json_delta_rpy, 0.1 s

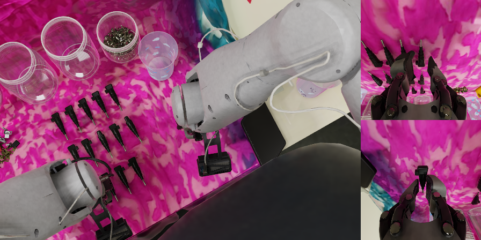R 340 -102 42, 0 0 -100, 33 95 0, 14. L 316 176 35, -1 0 -100, 1 100 0, 23. Camera 195 22 1050, 17 -10 -98, -49 -87 0

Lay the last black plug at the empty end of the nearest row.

{"right": {"position": {"x": -0.2, "y": 1.6, "z": 1.8}, "rotation": {"roll": -0.2, "pitch": -0.2, "yaw": -4.3}, "grip": 0.00}, "left": {"position": {"x": 0.4, "y": 5.9, "z": 11.0}}}
